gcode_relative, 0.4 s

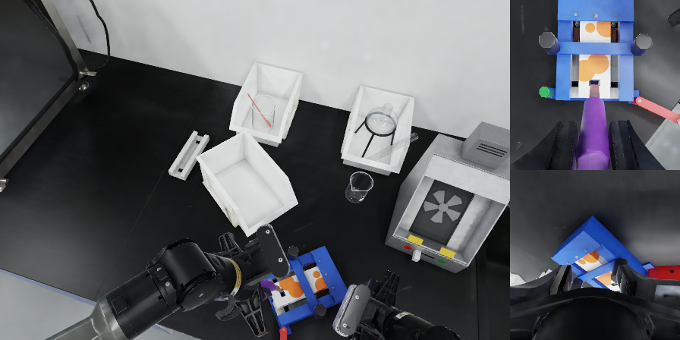R 348 -147 113, 33 43 -84, -94 16 -29, 48. L 316 25 190, 28 -35 -89, -78 -63 1, 17. Camera 171 -8 790, 51 16 -84, 30 -95 1

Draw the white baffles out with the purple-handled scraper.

T1 G91 G1 X-6.6 Y7.1 Z-3.2 A7.5 B5.7 C1.7 S47.8
T2 G91 G1 X0.3 Y0.3 Z-0.3 A0.0 B0.0 C-0.2 S0.0
